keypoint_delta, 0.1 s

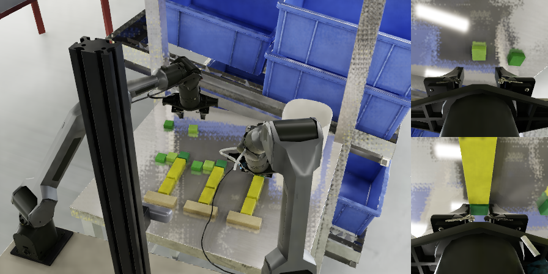R 145 868 944, 17 85 49, -95 1 32, 26. L -46 824 1154, 5 92 40, -100 1 9, 54. Camera 887, 0 62 78, 100 1 0

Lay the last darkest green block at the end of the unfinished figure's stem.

R500500500492500502508500497 L500503500504500500495499501
